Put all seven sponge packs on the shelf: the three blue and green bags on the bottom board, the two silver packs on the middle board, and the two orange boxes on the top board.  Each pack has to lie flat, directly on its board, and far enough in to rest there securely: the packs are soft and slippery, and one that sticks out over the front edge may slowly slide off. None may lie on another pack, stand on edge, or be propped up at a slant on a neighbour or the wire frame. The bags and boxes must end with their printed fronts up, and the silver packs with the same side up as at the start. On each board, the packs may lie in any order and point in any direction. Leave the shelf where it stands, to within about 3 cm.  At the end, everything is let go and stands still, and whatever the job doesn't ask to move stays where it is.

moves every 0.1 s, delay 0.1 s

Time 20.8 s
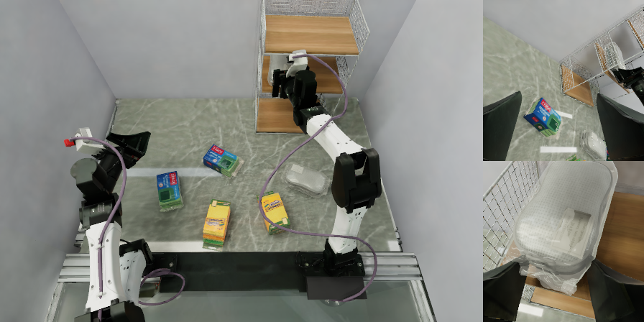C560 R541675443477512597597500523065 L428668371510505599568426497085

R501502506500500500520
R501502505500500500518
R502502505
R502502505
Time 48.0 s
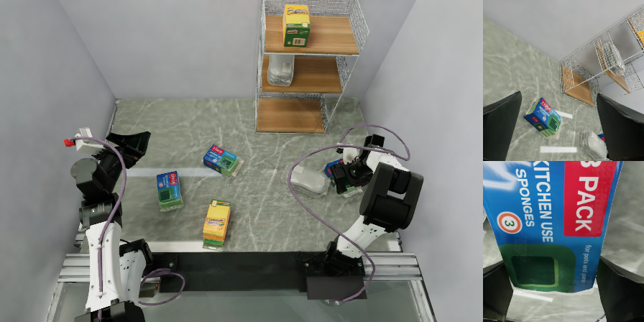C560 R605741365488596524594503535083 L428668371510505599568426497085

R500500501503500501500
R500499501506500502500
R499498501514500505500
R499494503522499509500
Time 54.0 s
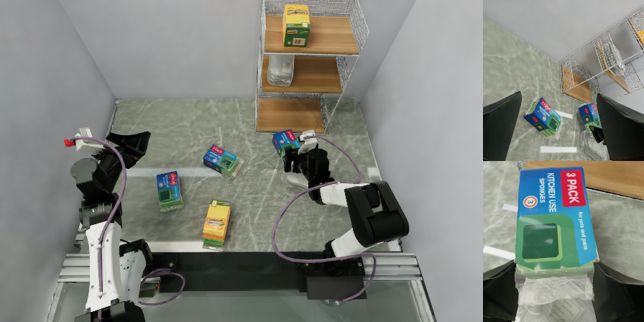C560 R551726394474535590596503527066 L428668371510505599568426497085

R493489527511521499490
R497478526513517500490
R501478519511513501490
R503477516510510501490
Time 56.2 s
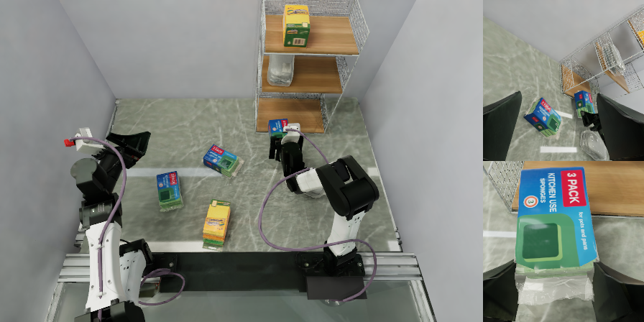C560 R544726411494525597600501506066 L428668371510505599568426497085

R489504558
R488510555497499497490
R492524548495498496490
R496535542494498495490
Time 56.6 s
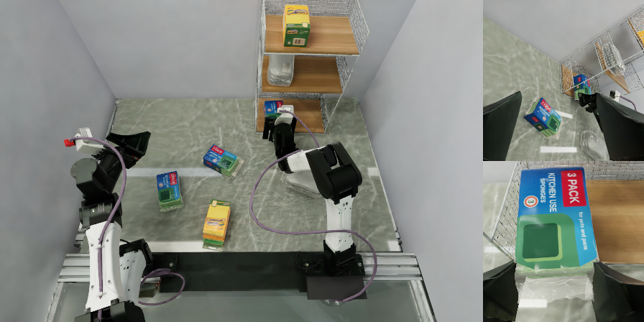C560 R539723434496519598600504503066 L428668371510505599568426497085

R499539537493498495490
R500537536493498495490
R500528528495497496490
R500521519496497496490
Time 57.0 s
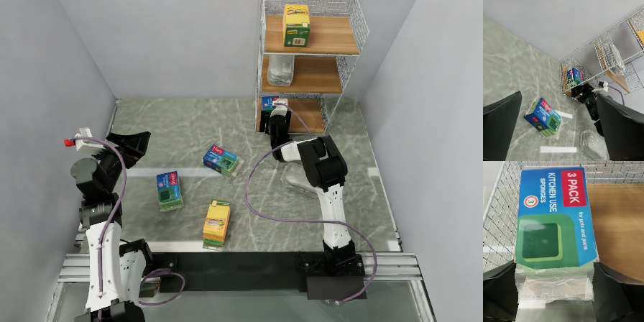C560 R538731445497521598600503503065 L428668371510505599568426497085

R502520506495497496514
R503519500494497496512
R503518497494497496510
R504516497494497496500
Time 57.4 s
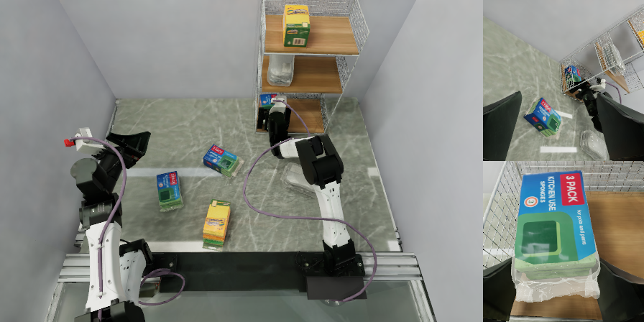C560 R537732449496520598600502503077 L428668371510505599568426497085

R504515498495498496500
R504515498495498496500
R504513498496498497500
R502509499497498498500
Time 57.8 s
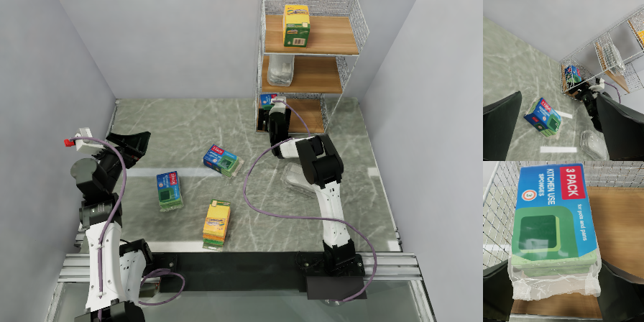C560 R538734449496523597600501504077 L428668371510505599568426497085

R501504499
hold
hold
hold
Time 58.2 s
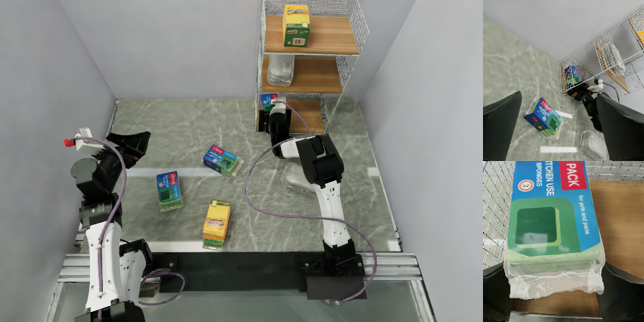C560 R538736448495525597600500506077 L428668371510505599568426497085

R499498493
R500497487
R500494471
R502491457
R502479448
R497467448
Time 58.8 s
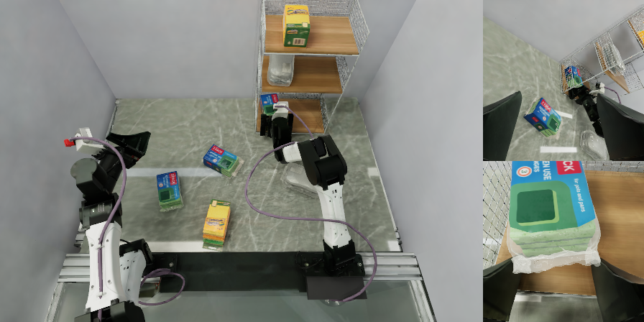C560 R540736441494526596600500506077 L428668371510505599568426497085

R490461453501497500507
R486457458502494501507
R475463457500486501505
R465475452497477501500
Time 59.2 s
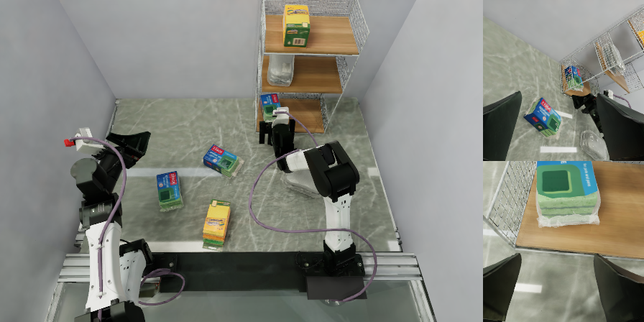C560 R538728427490527596599499511083 L428668371510505599568426497085

R448485443494466499500
R436491436493457499500
R431493433494452499500
R430495431495451499500
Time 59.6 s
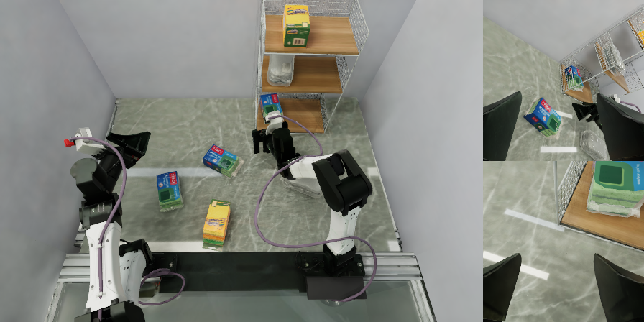C560 R524723413463532587592500539083 L428668371510505599568426497085

R438496436496454499500
R444497440498458499500
R455497448499465500500
R463495456500471501500
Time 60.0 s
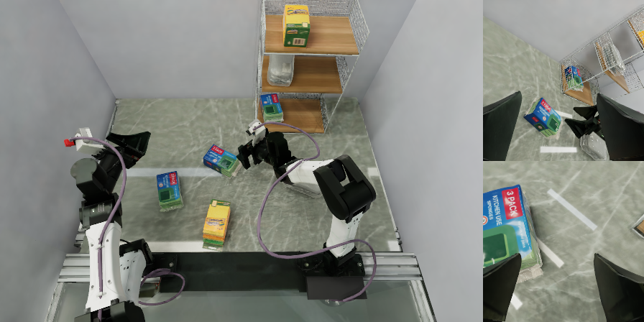C560 R506723398431536563568502574083 L428668371510505599568426497085

R473493466500478502500
R480492474501484502500
R487491482501489502500
R491491488501493502500
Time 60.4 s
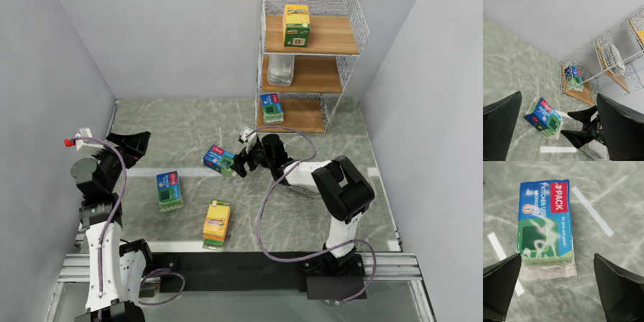C560 R498724389420536547552503586083 L428668371510505599568426497085

R493491491501496502500
R494491492501497502500
R495491493501497501500
R495491493501498501500
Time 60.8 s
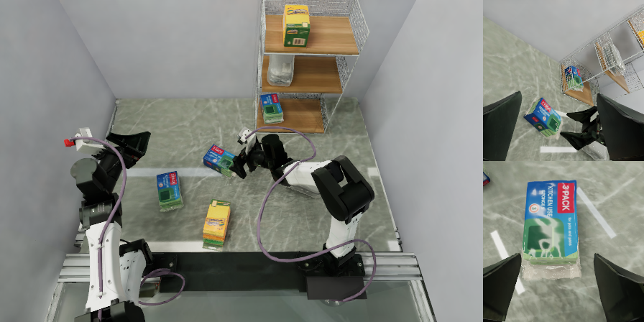C560 R498724388418536545549503587083 L428668371510505599568426497085

R495491494
R496491496
R499495498
hold
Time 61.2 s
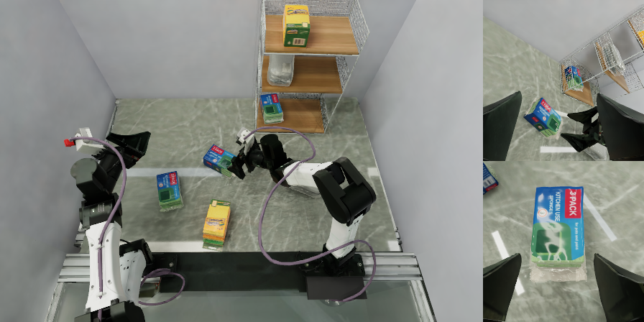C560 R496721387417534544547502588083 L428668371510505599568426497085

R502503500
R502503500
R502503500
R502503500
R501503500
R501503500
R502503500
R501503500
R501503500
R501503500
R501503500
R501502500
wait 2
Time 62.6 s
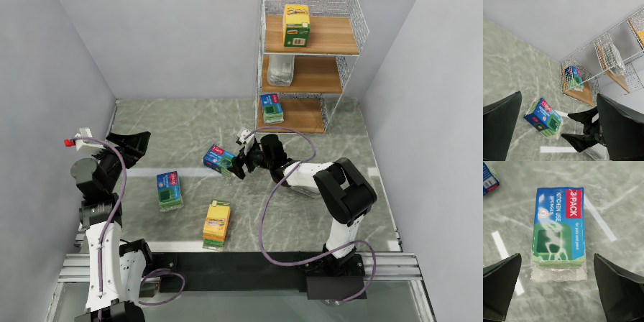C560 R496721386417534544547502588083 L428668371510505599568426497085

hold
R494503503
R489506506500500500500
R485510508
R482512509
R484510509503500502500
R487508510504500503500
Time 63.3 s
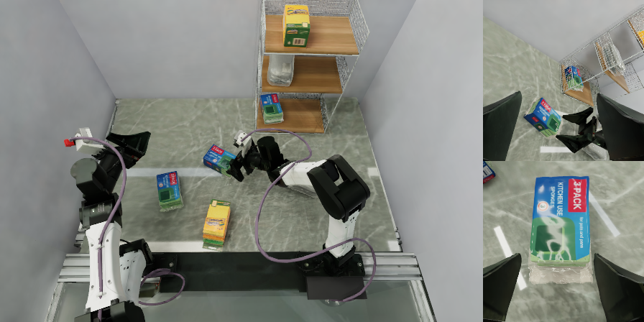C560 R494727386418538542547504588083 L428668371510505599568426497085

R490513510505501504500
R491521509505501504500
R493520507504501503500
R495518504503501503500
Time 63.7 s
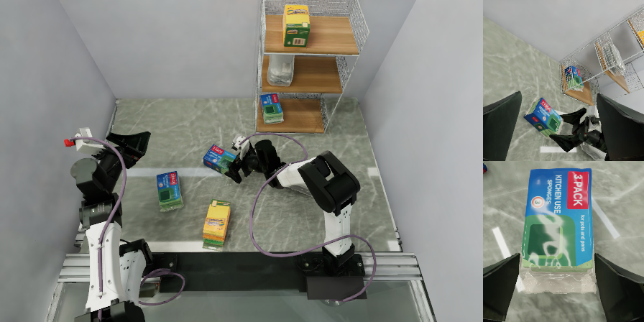C560 R493734388417537542546503588083 L428668371510505599568426497085

R495507504503501503500
R494498505504501503500
R495496504503501503465
R496497503502501502465
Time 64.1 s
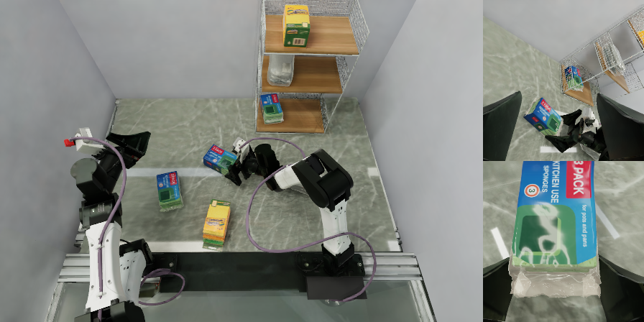C560 R493738388417536543547503588078 L428668371510505599568426497085

R496498502502500502476
R496499502501500501485
R496499501501500501485
R497499501501500501485
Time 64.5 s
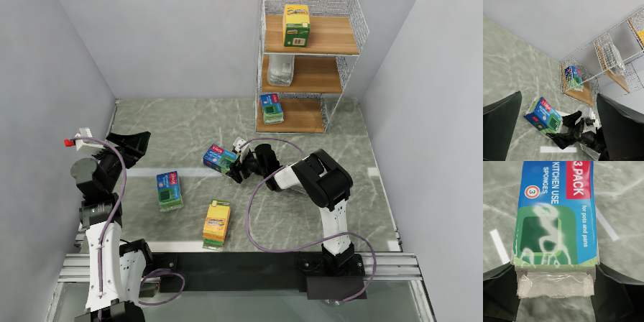C560 R492738388417535543547502588065 L428668371510505599568426497085

R497498501
R498498501
R500492502
R500485502
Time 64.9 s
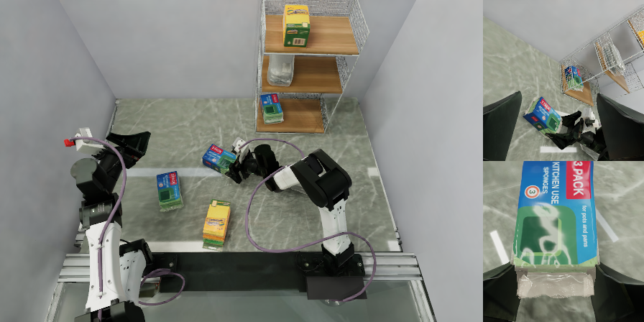C560 R492738388417534543547502588065 L428668371510505599568426497085

R503473502500502500490
R506461503501503500490
R519456507502510500490
R532457511503516500490
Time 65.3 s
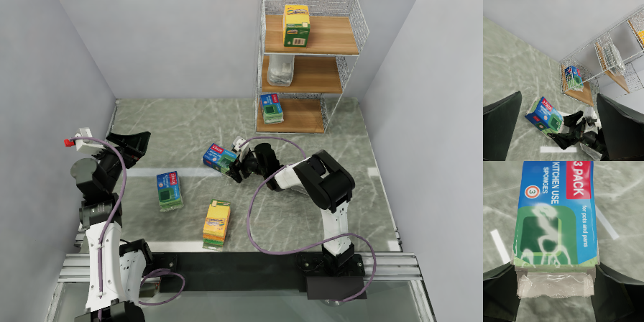C560 R493732389418534545549502587065 L428668371510505599568426497085

R556473514502526498490
R575490515499533496490
R594501520499542495490
R603501524500547496490
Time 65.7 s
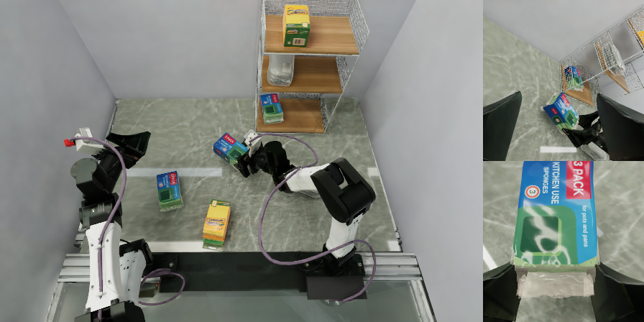C560 R509726391432535565569499572065 L428668371510505599568426497085

R604499525502549497490
R601496525504548499490
R591496523505544501490
R583498520504540502490
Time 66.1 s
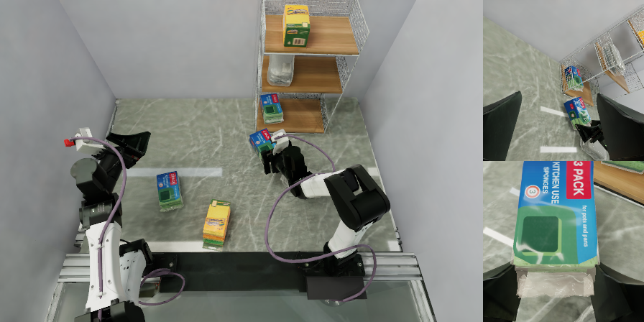C560 R539730397469538587594496535065 L428668371510505599568426497085

R567499515504533504490
R555502512503528504490
R540506507502520504490
R530508503500515503490
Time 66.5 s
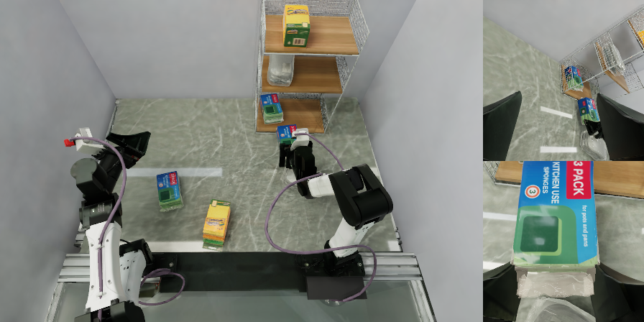C560 R554730401491535593599498510065 L428668371510505599568426497085

R521504501500510502490
R514500501501506501490
R511499500501504500490
R510500500501503499490
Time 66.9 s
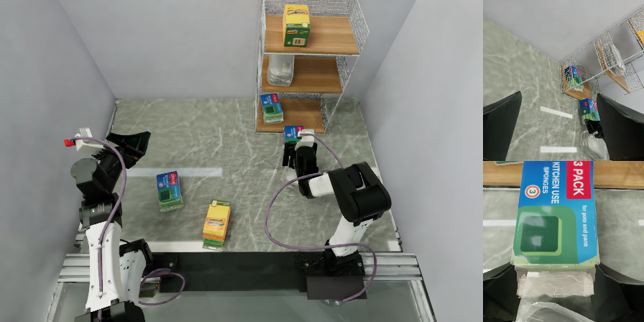C560 R558731402498535594600500502065 L428668371510505599568426497085

R510501499500503499490
R510502499500503499490
R508502499499503499490
R505501499
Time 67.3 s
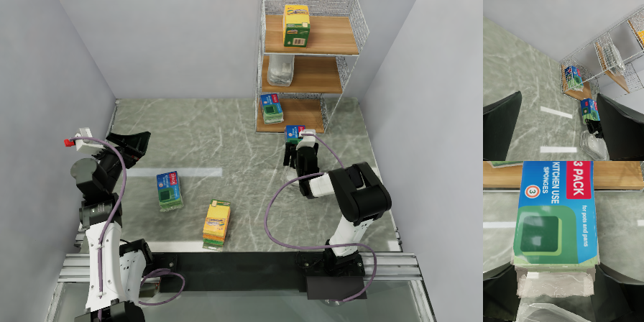C560 R560731402500534594600500500065 L428668371510505599568426497085

hold
hold
hold
hold
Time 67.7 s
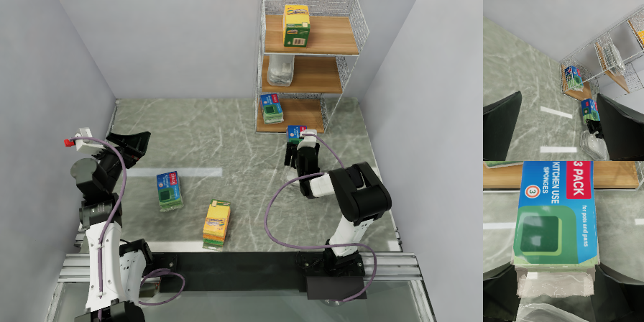C560 R561731402501534594600500499064 L428668371510505599568426497085

R500500505
R500500510
R500500525
R499499540
R498498553
R497498557
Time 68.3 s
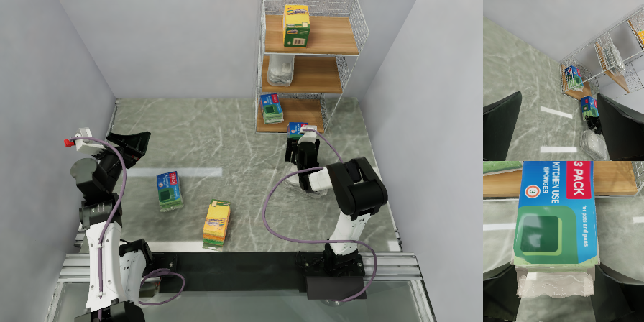C560 R562732409504535594600500496064 L428668371510505599568426497085

R496499558500497500490
R494501557499496499490
R488502555499495499490
R484504554498495499490
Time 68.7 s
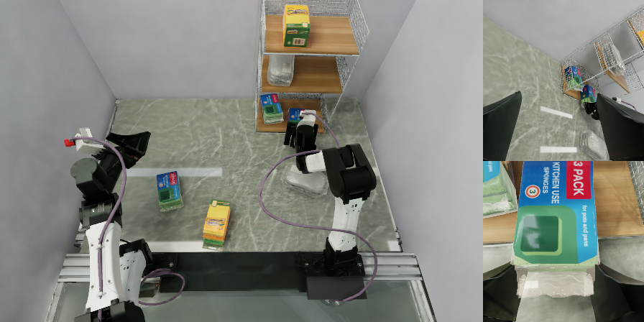C560 R563732427505533594600501494064 L428668371510505599568426497085

R484506547498495498490
R487508542498496498490
R491510528498496498490
R494511518498496498490
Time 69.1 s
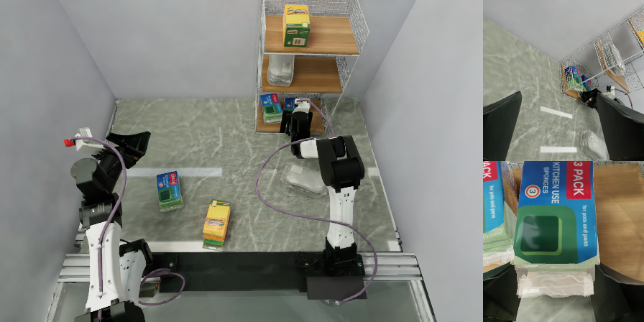C560 R560733442505533594600501495064 L428668371510505599568426497085

R496507509498496498514
R497506504498496498513
R497505503498496499511
R496504503498496499500
